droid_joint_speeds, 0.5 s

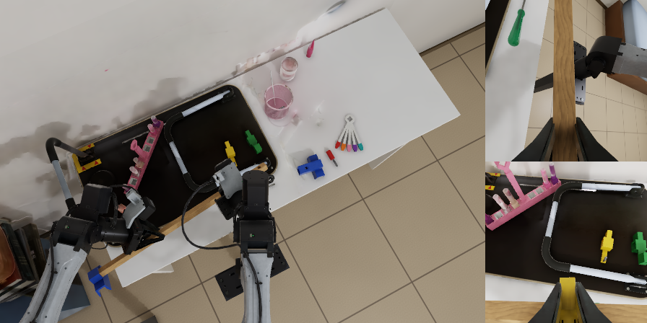R joints -26 47 56 -60 -26 -25, 226 -280 233, 70 14 -70, 15 -99 -5, 12. L joints -39 99 87 -65 52 24, 191 -76 210, -39 -70 -60, -78 -9 61, 16. Camera 15 -224 1249, 23 -12 -97, -45 -89 0

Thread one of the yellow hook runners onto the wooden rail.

[0.63, -0.16, -0.05, 0.06, 0.44, 0.48, 1.00, 0.00, 0.00, 0.00, 0.00, 0.01, 0.00, 1.00]
